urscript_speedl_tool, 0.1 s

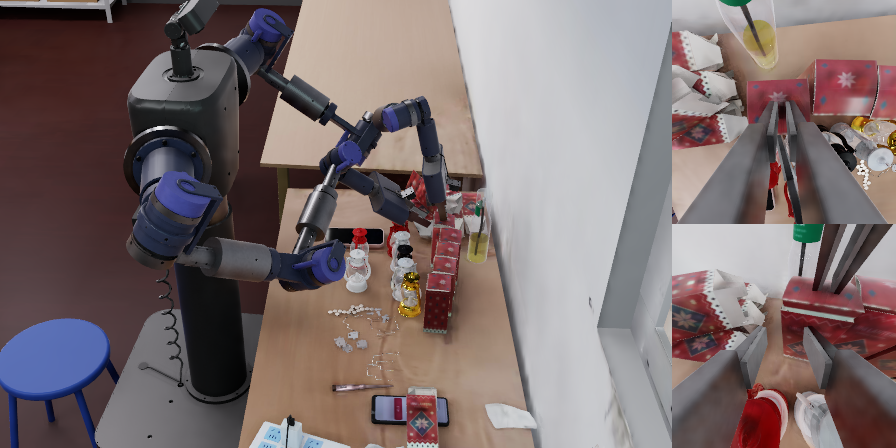R 233 1165 1727, 80 59 11, 14 1 -99, 34. L 279 1132 1698, 23 97 -3, -13 0 -99, 7. Camera 1290, 0 56 83, 100 0 0

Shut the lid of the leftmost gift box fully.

speedl(in_tool([0.000, 0.000, 0.000, 0.00, 0.00, 0.00]), a=5) # right
rq_move(163) # right
speedl(in_tool([-0.013, -0.005, 0.013, 0.00, 0.00, 0.00]), a=5) # left
rq_move(236) # left
